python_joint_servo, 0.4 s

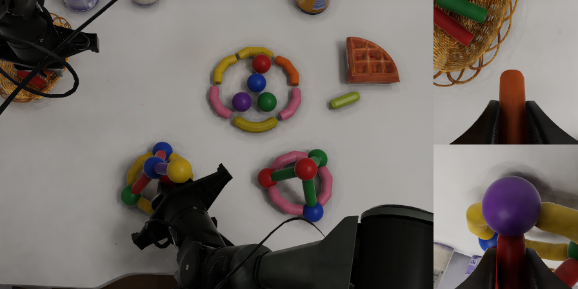R joints 77 124 -58 -94 38 -61, 221 83 49, 68 31 -67, -59 77 -25, 17. L joints -10 107 -77 5 59 -18, 373 263 134, 9 6 -99, 10 -99 -5, 16. Camera -2 4 805, 36 1 -93, 2 -100 -1
right.servo_j([1.336, 2.157, -1.020, -1.649, 0.668, -1.069])
right.gripper.move(0.017)
left.servo_j([-0.174, 1.859, -1.336, 0.079, 1.024, -0.318])
left.gripper.move(0.016)

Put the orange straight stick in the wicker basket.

right.servo_j([1.330, 2.157, -1.016, -1.653, 0.666, -1.066])
right.gripper.move(0.005)
left.servo_j([-0.072, 2.012, -1.517, 0.091, 1.010, -0.579])
left.gripper.move(0.001)
